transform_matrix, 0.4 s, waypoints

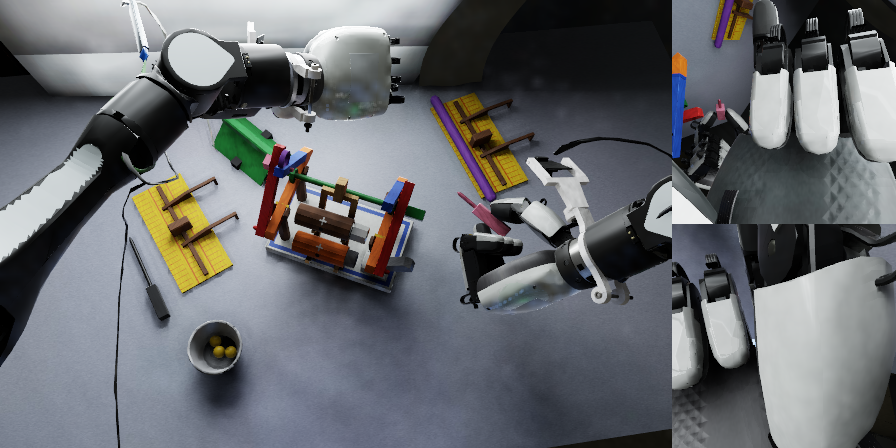R 426 -160 127, 75 3 -66, 52 -63 57, 12, tips 23 92 79, 27 57 84, 23 74 8, 40 72 -2, 58 70 -13. L 592 22 181, 20 0 -98, 17 -99 3, 90, tips 30 -133 70, 34 -18 82, 15 -76 6, 30 -74 -6, 46 -72 -18. Camera 166 40 744, 40 -2 -92, -6 -100 0
right matrix: 0.394 0.525 0.754 0.426 0.774 -0.632 0.035 -0.160 0.495 0.571 -0.656 0.127; gripper: 0.012; thumb: 0.023 0.092 0.079; index: 0.027 0.057 0.084; middle: 0.023 0.074 0.008; ring: 0.040 0.072 -0.002; little: 0.058 0.070 -0.013
left matrix: 0.966 0.166 0.199 0.592 0.170 -0.986 -0.001 0.022 0.196 0.035 -0.980 0.181; gripper: 0.090; thumb: 0.030 -0.133 0.070; index: 0.034 -0.018 0.082; middle: 0.015 -0.076 0.006; ring: 0.030 -0.074 -0.006; little: 0.046 -0.072 -0.018

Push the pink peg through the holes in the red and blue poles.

right matrix: 0.062 0.650 0.758 0.421 0.938 -0.297 0.178 -0.131 0.341 0.700 -0.628 0.146; gripper: 0.000
left matrix: 0.966 0.166 0.199 0.592 0.169 -0.986 -0.001 0.022 0.196 0.035 -0.980 0.181; gripper: 0.096; thumb: 0.030 -0.132 0.070
